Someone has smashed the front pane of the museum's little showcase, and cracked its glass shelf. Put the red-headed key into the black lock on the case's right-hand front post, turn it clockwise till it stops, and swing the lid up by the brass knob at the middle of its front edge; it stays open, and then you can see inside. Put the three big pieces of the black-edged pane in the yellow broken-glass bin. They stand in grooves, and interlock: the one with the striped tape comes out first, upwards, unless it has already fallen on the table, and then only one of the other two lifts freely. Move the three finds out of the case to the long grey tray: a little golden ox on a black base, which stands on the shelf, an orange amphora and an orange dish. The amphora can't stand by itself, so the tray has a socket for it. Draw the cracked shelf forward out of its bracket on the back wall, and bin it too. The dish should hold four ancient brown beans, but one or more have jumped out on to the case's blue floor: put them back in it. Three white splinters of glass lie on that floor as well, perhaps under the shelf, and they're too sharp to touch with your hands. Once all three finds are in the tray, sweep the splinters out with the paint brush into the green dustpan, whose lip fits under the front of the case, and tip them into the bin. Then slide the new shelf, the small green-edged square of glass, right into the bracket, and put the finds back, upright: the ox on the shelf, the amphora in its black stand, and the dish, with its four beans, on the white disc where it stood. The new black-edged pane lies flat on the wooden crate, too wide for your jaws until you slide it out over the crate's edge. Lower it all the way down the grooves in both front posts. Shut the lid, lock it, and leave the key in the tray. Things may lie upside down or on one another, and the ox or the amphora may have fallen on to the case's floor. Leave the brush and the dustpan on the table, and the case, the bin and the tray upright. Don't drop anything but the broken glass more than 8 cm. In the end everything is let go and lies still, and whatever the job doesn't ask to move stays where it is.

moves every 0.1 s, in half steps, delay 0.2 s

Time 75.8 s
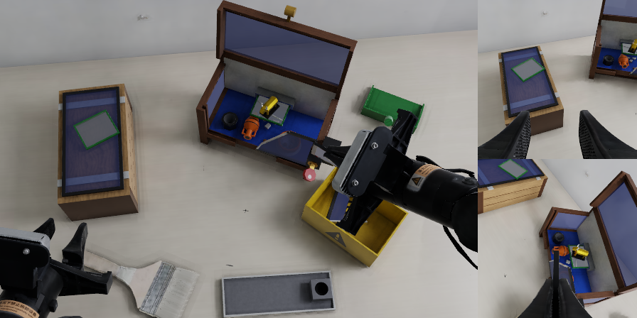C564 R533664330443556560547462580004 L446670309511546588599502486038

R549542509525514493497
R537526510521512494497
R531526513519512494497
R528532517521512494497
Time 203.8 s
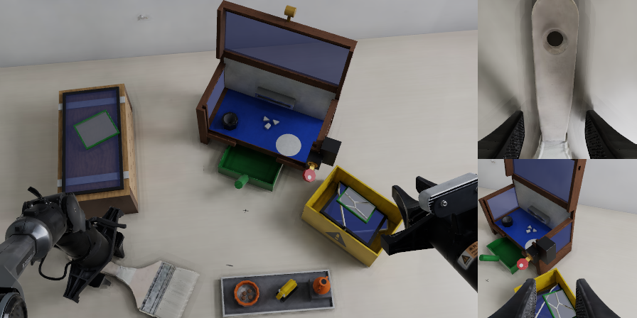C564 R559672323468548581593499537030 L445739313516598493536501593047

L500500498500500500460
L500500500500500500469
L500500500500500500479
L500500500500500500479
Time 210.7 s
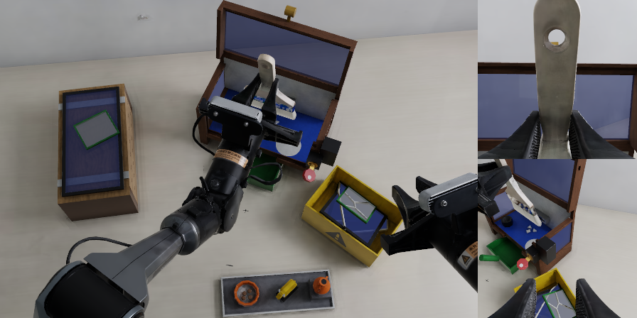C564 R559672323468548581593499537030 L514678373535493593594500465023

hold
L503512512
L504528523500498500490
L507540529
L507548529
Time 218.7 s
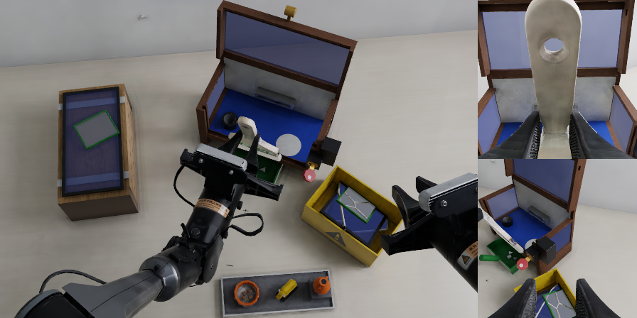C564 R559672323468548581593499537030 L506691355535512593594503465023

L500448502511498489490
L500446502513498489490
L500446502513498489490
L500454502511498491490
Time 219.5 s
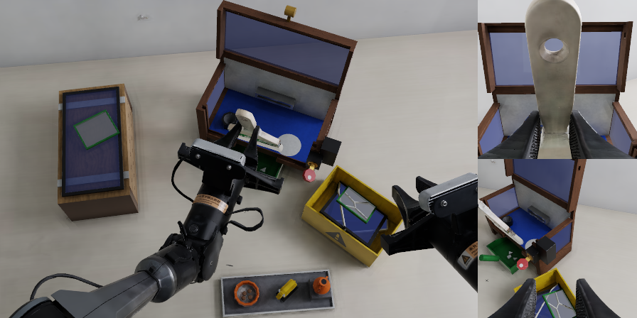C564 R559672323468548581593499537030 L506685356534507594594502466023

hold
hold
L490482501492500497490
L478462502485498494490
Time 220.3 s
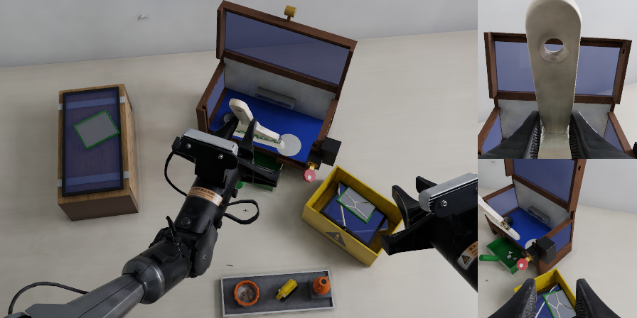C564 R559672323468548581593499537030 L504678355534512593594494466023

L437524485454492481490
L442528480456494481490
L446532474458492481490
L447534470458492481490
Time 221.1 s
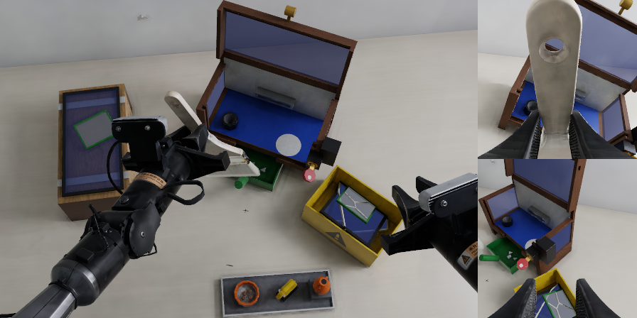C564 R559672323468548581593499537030 L485680351532543585591461485023

L449554450448484478490
L449556448448484480490
L451560447450484483490
L456562445450484483490
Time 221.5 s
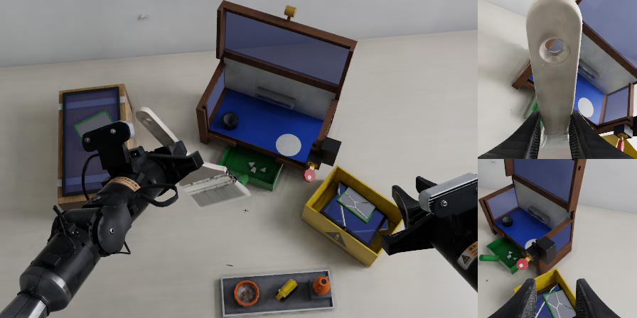C564 R559672323468548581593499537030 L477685344532558575585447504023

L458566445450482483490
L462568446448480482490
L464568446450478483490
L466568446450476483490
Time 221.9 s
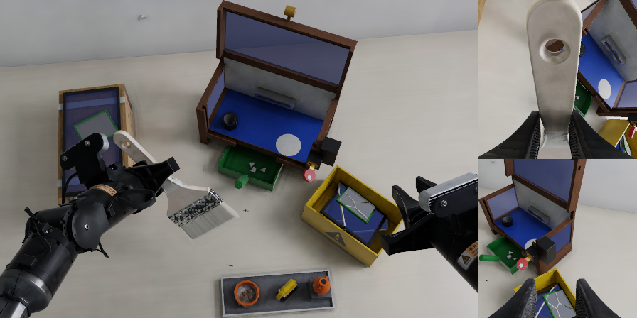C564 R559672323468548581593499537030 L469692338531572562578444526023

L466572446450476483490
L468574446448476482490
L470578444448476482490
L474578445448474482490
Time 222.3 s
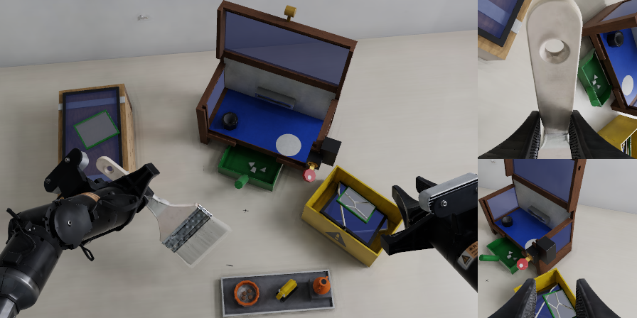C564 R559672323468548581593499537030 L463700331531581549568445548023

L478576445448474482490
L480574444449474485490
L482568444451474485490
L484566444451476485490
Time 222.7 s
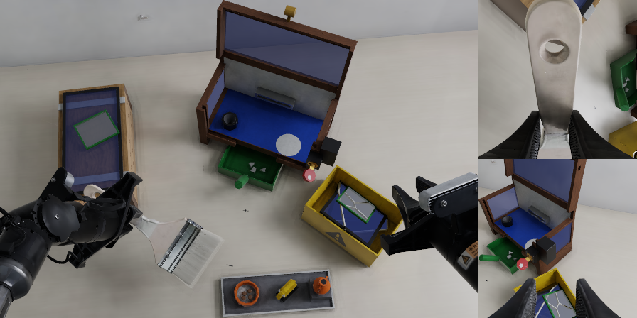C564 R559672323468548581593499537030 L458709325532589534555454569023

L486562446453476485490
L488560446455476485490
L490558445455476485490
L490556441453476485490
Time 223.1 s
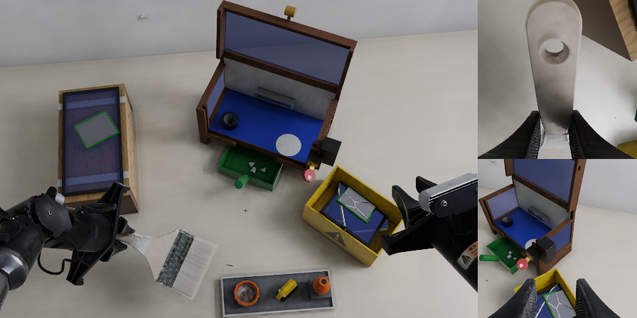C564 R559672323468548581593499537030 L454717320533592521541466584023

L492552439453476485490
L494550439453476485490
L496554441457478485490
L500554446461480488490
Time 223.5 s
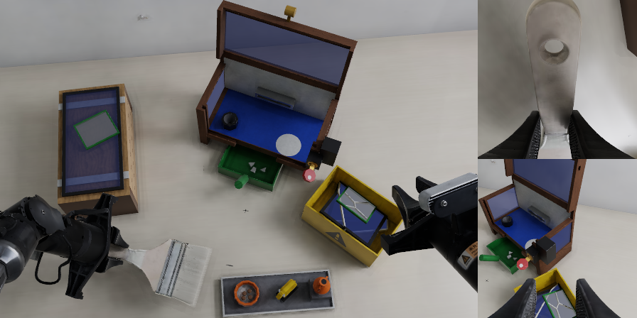C564 R559672323468548581593499537030 L451725315536593509527481594023

L503544454469486489490
L506538462477492491490
L507536471483496492490
L507536473487498493490
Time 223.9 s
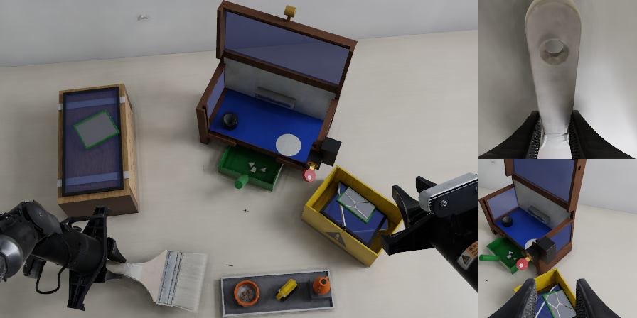C564 R559672323468548581593499537030 L450731311539592500517493598023

L507532477488500495490
L507528477490500495490
L507526477490502495490
L509526477490502495490
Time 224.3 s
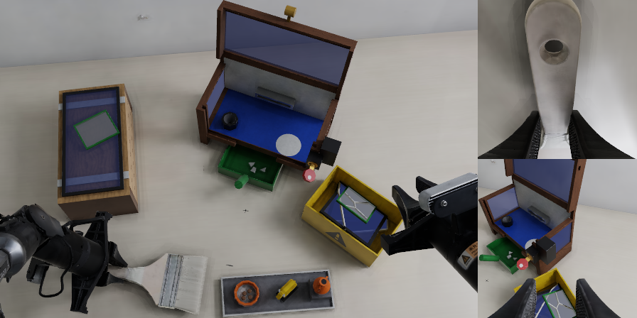C564 R559672323468548581593499537030 L450735310539592498515496599023

L509528477491502493490
L509522477491502493490
L507518475490502495490
L505516474490502497490
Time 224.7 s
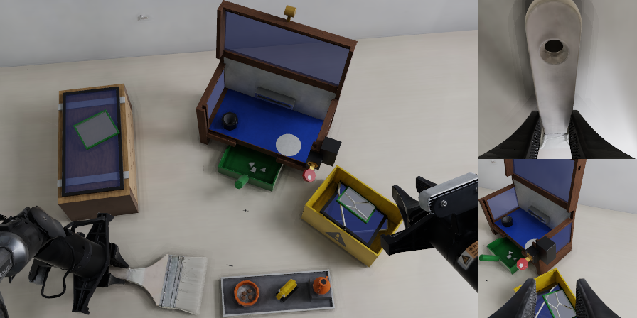C564 R559672323468548581593499537030 L450738310540592498515496599023

L505516474490502497490
L505514474490502495490
L505514472490502495490
L505514476490502497490
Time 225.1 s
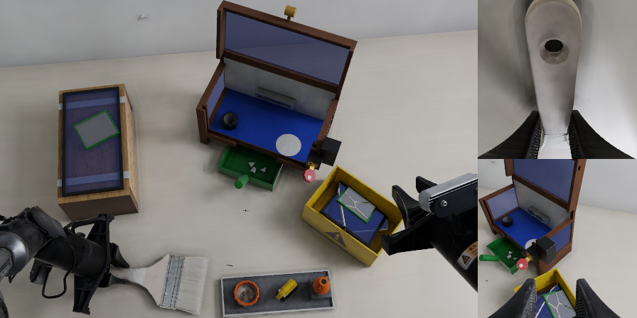C564 R559672323468548581593499537030 L450738310540591498515496599023

L504512478492502499490
L504512478492502499490
L502512478492502497517
L502510482492502497517
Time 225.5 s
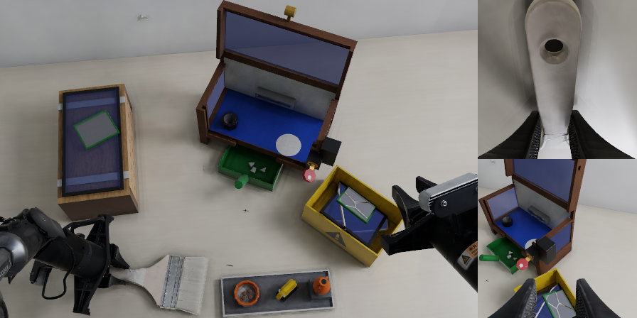C564 R559672323468548581593499537030 L450738310541591498515496599023

L504510482494502499513
L500500500500500500500
L500500500
hold
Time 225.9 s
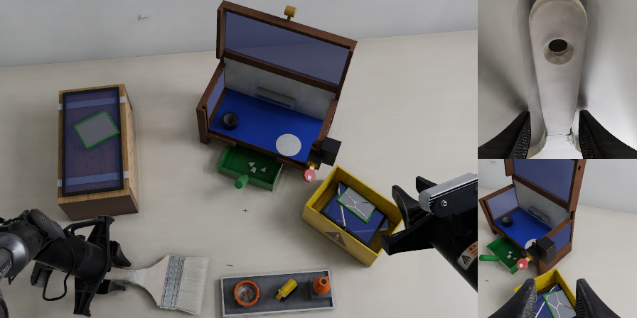C564 R559672323468548581593499537030 L450739309542591497514497599038

hold
R490508503500490486500 L494472497
R479518506499480474500 L490442497
R481518506499482474500 L492440497
R479528508497478468500 L493436505508506503505
R475534507496476463500 L494434515517514506505
R471536511497470457500 L494436519525520509500
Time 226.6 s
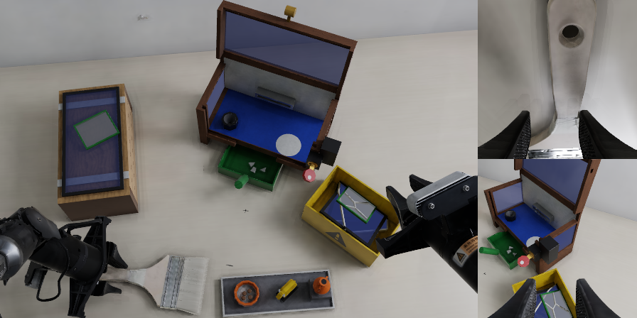C564 R556673323466550580589489544030 L450734307541591495516498599039

R468536513497468455500 L494438521529524511500
R466536514497466455500 L494440521533528514500
R464536514497466457500 L495436524537532516500
R462536516499466458500 L495434524540534516500
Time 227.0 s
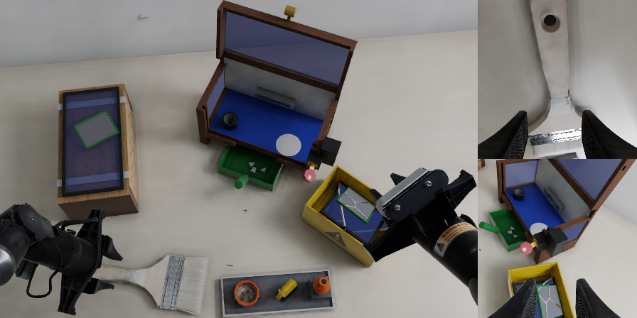C564 R552677325466558574577472557030 L448727309537593501524489596042

R462538518499466458500 L493432523542534519500
R457540522499464458500 L494432521542534521500
R455538523499464458500 L494434517540534520500
R451540527498462460505 L495436513540534522500
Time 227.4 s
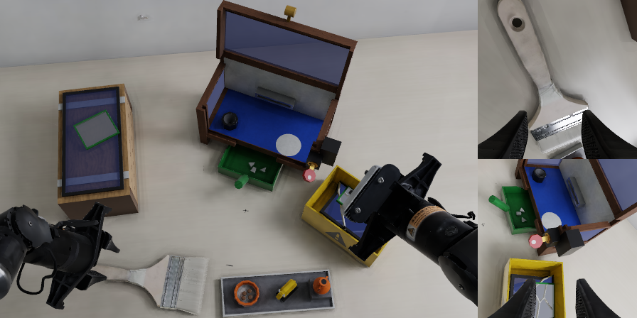C564 R545683328467567567557458571030 L448718311531594513543475587042

R449542529500462460505 L495434513540534522500
R444548530500462460500 L495434512540534522500
R442552530500462460500 L495432512540532524500
R440556530500464462500 L495434510540532524500
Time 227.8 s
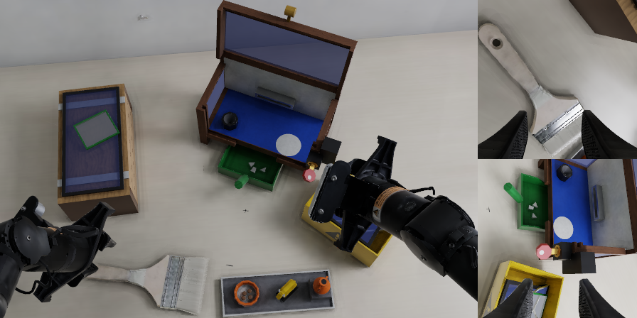C564 R537688333468573560530448580035 L447710312524594526561465571042

R438558530500464464500 L497434510540530524500
R458544520499474474500 L497448508530522517500
R458546520499474474500 L497450508530520517500
R453552521499472474500 L497448506530520517500
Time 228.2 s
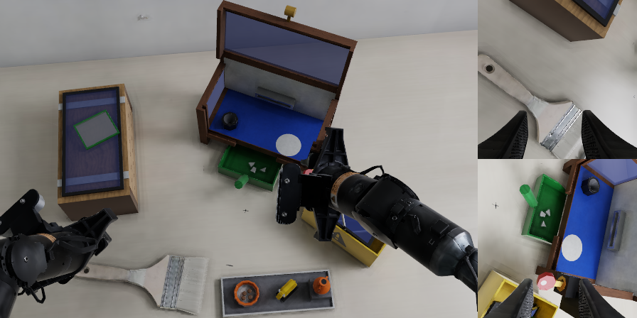C564 R527696338471579555504444583035 L446702313518590539575462553042

R458550518499474476500 L497450506528518517500
R458556516499474476500 L497448506530520517500
R454562515499472474500 L499446506532520520500
R456558513499474476500 L500448504530518519500
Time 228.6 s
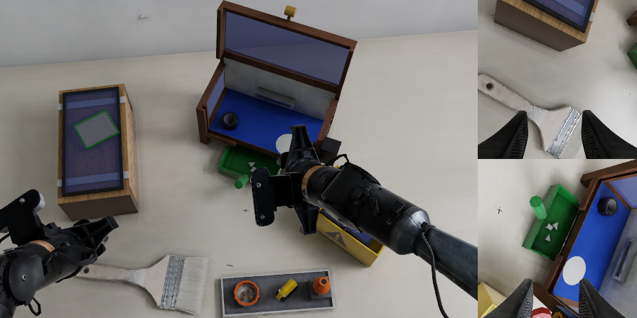C564 R519703342473582551485445582035 L446697313516586548583463541042

R455564511499472476500 L500442504534520522500
R455568511499472476500 L498438502538524524500
R469552507500480482500 L500448504530518517500
R473550505500482482500 L500446502532518520500
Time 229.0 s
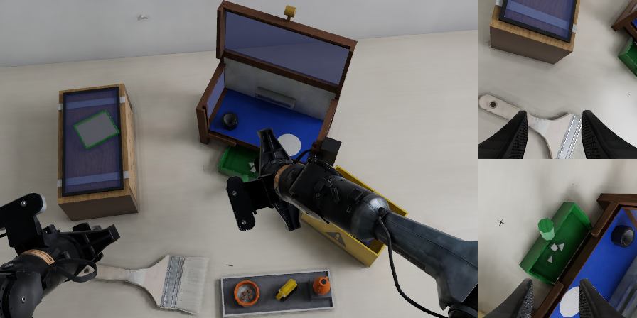C564 R511712345475585547467447578035 L446691312513581558591467526042

R471550505500480482500 L500440500534520522500
R477538504500486486500 L500448500528516517500
R492526499499490490500 L500444498532516520500
R502514498499496494500 L502440496536518522500
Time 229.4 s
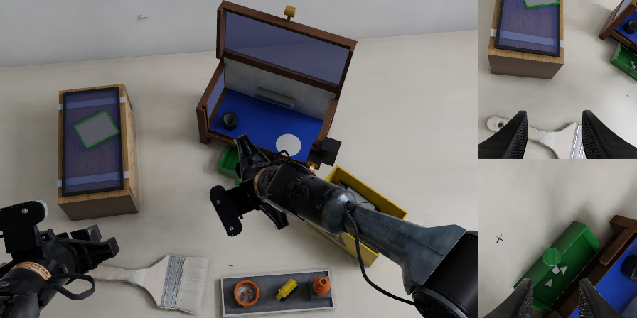C564 R505720347478587545454450574035 L446686312511573567596474512042

R504508498 L503436494540520524500
R504508498 L503438494538520524500
R504508498 L503444494534516522500
R504508498 L502454496525510513500
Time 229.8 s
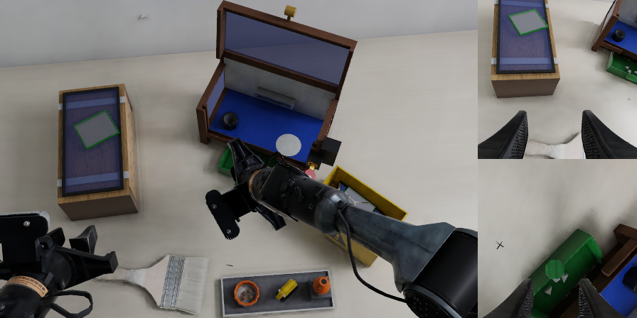C564 R504721346478587544451451572035 L446681310510564576599485500042

R502506496 L502458498521508510500
L502458496521508510500
L505458494521510510500
L503456494523510511500
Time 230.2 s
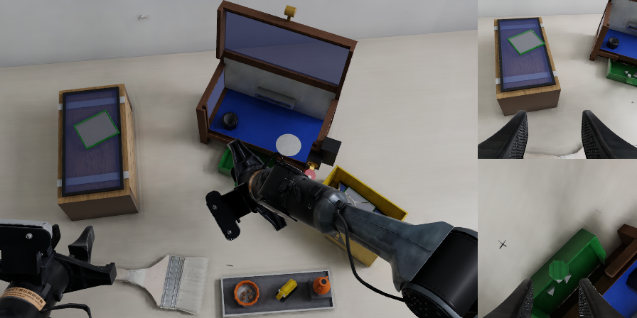C564 R505722346479588543450452572035 L446677310510557581599493492042

L503456494523510511500
L502460496519506506500
L502466498514502501500
L502472500512500499500
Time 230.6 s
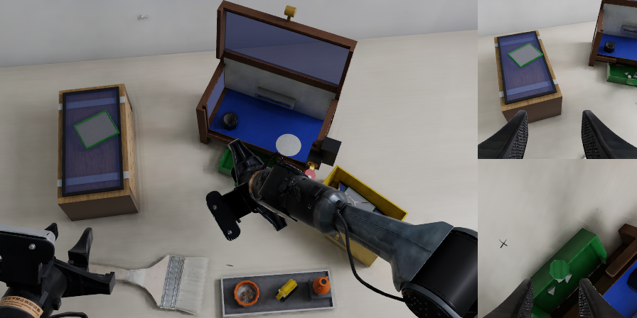C564 R505722346479588543450452572035 L446674309511552585599501486042

L502472500510500499500
L502474500510500497500
L502472500510500497500
L502476500508500497500
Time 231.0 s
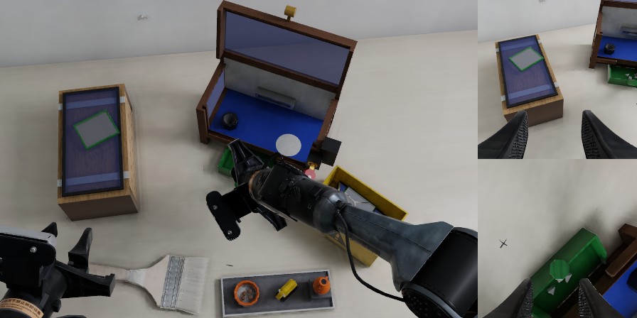C564 R505722346479588543450452572035 L446674309511551586599503485042

L500482500
L502488500
L500490502
L500494502
